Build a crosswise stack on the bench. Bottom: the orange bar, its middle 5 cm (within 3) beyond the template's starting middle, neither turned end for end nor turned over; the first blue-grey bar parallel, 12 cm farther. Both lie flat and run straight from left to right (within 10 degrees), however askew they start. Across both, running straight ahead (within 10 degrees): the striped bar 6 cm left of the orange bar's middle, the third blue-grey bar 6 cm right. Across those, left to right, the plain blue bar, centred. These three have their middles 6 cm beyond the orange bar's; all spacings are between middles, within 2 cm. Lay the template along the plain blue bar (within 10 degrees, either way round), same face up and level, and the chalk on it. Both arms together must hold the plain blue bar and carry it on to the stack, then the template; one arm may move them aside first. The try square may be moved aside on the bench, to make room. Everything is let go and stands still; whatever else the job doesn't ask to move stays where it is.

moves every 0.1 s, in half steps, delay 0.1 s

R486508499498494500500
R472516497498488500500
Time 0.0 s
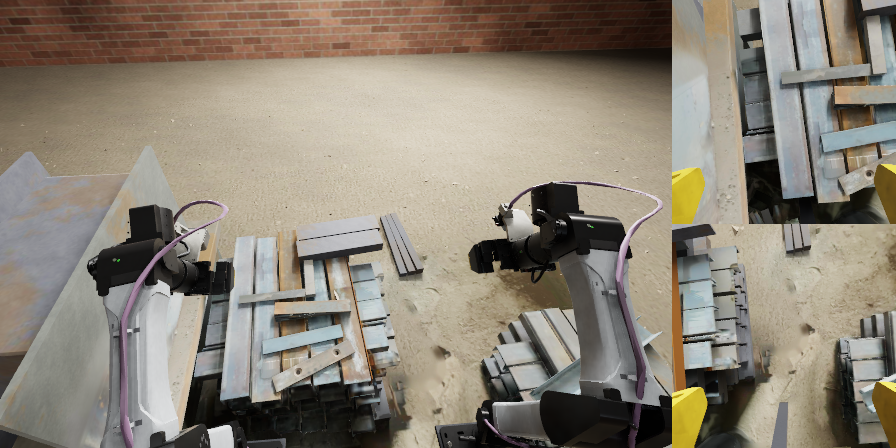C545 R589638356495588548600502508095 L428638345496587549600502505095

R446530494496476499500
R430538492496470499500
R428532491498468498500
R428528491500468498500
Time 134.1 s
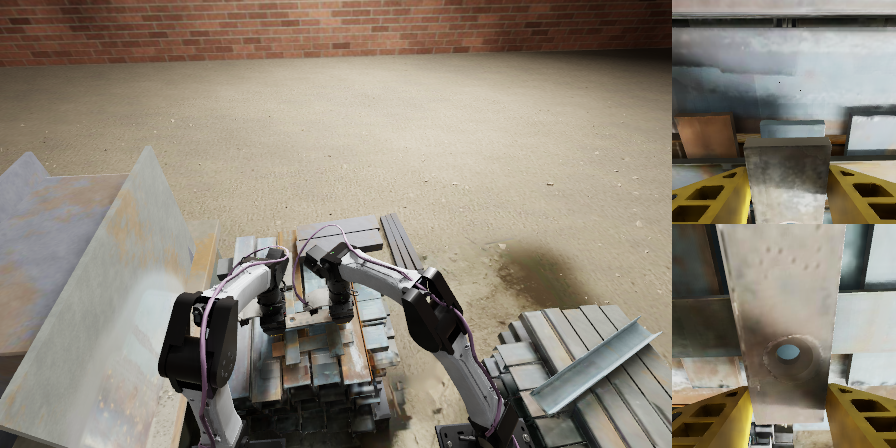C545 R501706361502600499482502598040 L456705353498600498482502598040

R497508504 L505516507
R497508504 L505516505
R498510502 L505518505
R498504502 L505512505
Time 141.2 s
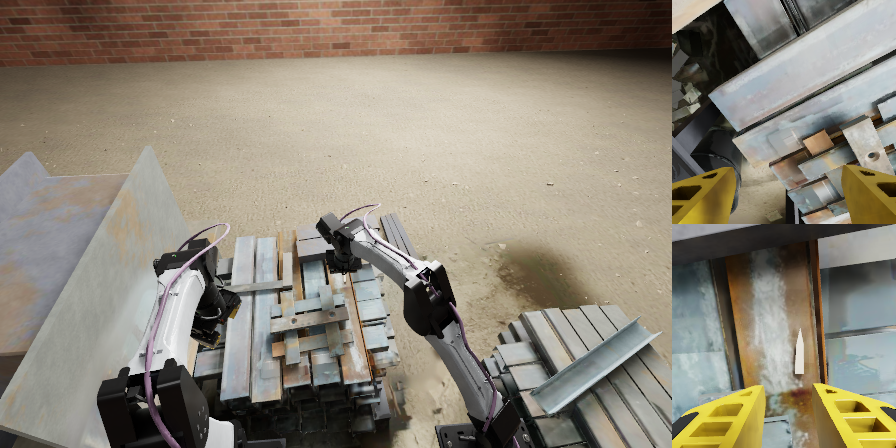C545 R504700396496595530600502507027 L432674335500600500534500594059

R507520518505506495500
R509520518505506495500
R509520516505506495500
R507518516505506497500
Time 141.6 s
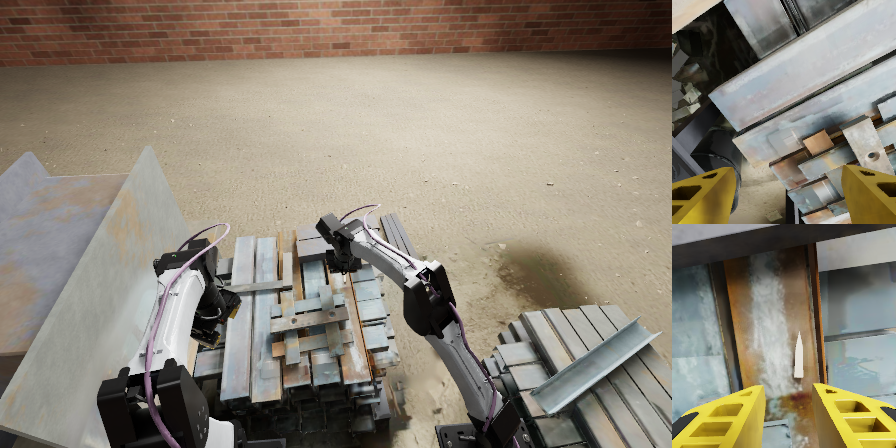C545 R504701397497595531600501506027 L432674335500600500534500594059

R506514511
R505510507
R502506500
hold
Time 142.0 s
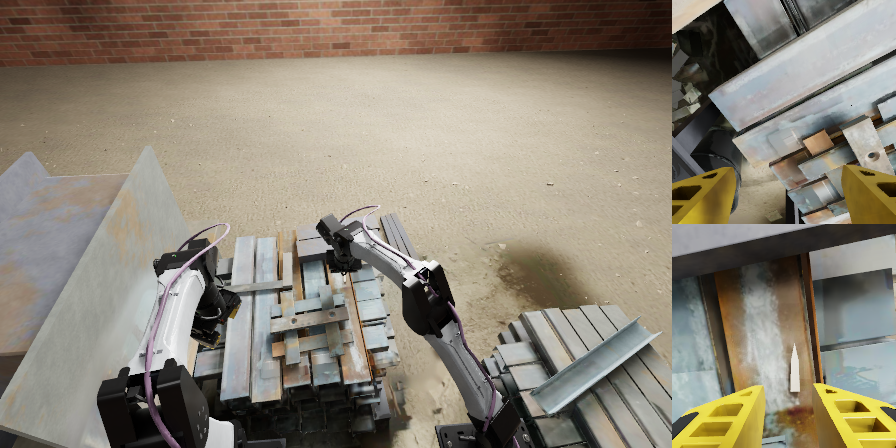C545 R505702399499594533600500504027 L432674335500600500534500594059

hold
hold
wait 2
R502516500
R504530501
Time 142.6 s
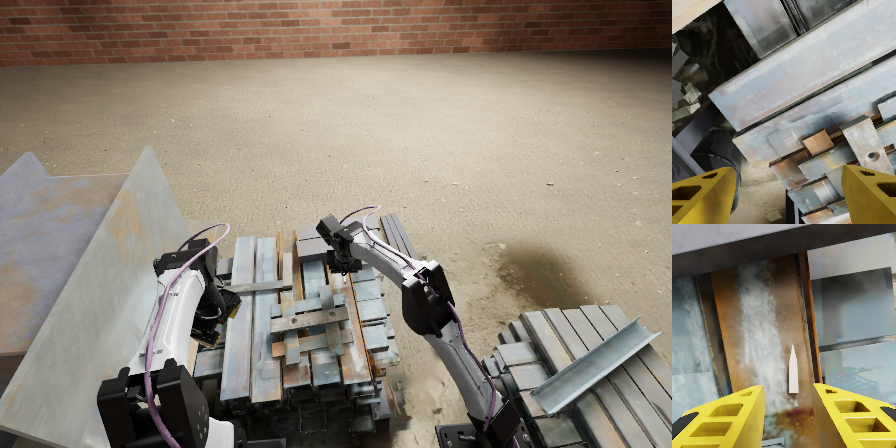C545 R505703399499594533600500504027 L432674335500600500534500594059

R504536503
R501524508
R498514514503498505500
R500512512
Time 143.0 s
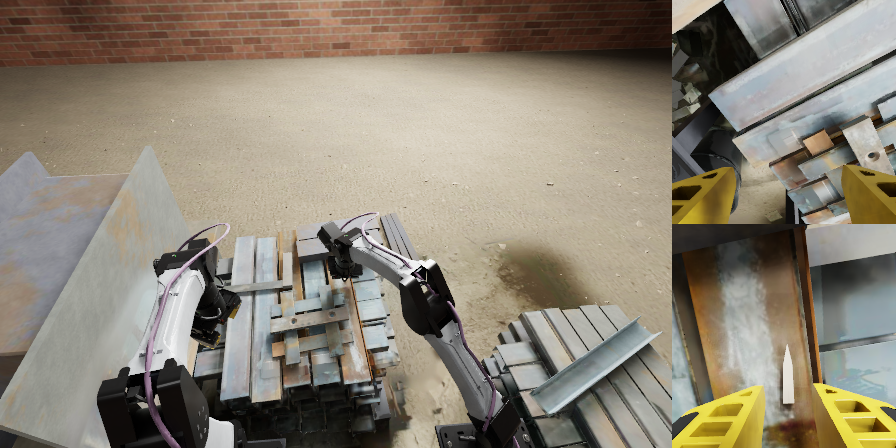C545 R506709398500595531600498503027 L432674335500600500534500594059

R501514508
R499518504
R497518504
R495518503
